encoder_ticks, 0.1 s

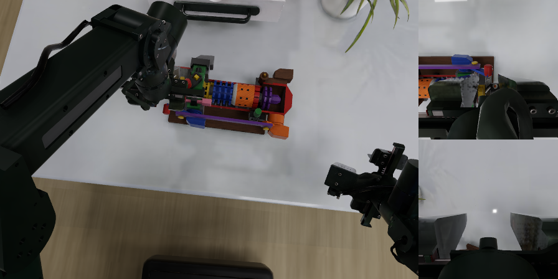R joints -9 94 26 16 1 -90, 320 -311 152, 55 -10 -83, -82 14 -56, 58. L joints -18 130 101 -59 0 -15, 417 123 193, 0 0 -100, 7 100 0, 32. Camera 207 12 773, 24 2 -97, 7 -100 0
1942,3114,2340,2226,2062,1021,58,1847,3524,3200,1377,2047,1881,32

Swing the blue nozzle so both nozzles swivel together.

1942,3114,2340,2226,2062,1021,59,1847,3533,3177,1411,2047,1880,33
